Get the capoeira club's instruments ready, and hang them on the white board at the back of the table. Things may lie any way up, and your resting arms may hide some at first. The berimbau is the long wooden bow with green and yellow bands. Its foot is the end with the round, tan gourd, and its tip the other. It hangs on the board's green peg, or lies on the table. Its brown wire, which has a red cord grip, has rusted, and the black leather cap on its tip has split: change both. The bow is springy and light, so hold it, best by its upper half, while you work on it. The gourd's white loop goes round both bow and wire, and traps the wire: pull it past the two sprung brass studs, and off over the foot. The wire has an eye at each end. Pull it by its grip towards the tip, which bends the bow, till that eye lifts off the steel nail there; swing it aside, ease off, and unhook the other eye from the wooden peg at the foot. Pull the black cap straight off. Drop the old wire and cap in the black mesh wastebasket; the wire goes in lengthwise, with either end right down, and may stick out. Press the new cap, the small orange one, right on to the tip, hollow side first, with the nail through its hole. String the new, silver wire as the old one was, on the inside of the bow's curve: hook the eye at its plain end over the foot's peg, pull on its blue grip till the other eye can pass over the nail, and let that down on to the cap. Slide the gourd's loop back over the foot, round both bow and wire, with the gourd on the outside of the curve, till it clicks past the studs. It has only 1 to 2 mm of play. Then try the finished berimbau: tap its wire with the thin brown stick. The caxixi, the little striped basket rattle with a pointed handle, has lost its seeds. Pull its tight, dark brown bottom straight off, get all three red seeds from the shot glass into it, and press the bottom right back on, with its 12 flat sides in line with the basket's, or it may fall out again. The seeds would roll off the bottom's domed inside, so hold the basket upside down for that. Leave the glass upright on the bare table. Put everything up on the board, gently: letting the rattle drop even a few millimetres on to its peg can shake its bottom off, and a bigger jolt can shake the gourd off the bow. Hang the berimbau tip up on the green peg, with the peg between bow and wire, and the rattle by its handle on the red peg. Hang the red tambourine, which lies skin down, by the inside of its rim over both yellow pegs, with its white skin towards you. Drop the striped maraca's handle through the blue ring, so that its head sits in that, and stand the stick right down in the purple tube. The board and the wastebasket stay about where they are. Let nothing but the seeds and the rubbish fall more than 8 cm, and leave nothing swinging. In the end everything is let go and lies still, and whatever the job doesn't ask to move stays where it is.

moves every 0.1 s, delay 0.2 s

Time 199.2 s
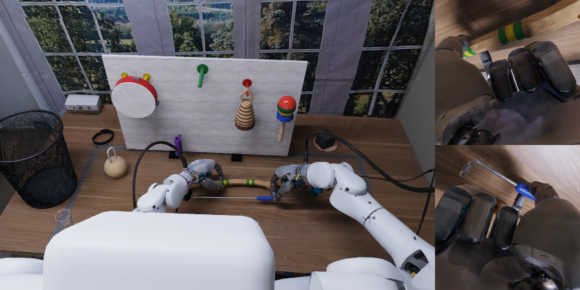C546 R542731413473592472492468405010e600658311 L503734433544590505488500599014e417678323

R466500500
R466500501
R469500503
R473500505
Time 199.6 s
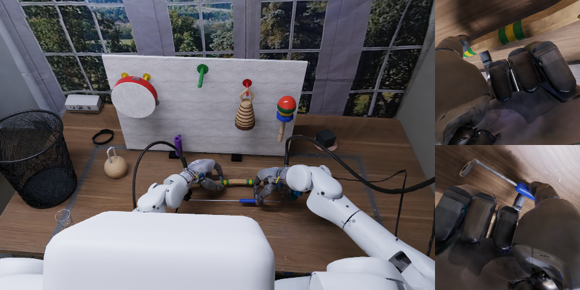C546 R529732413473592471492468405010e594663314 L503734433544590505488500599014e417678323

R485499509
R496499512
R502499515
R502498516
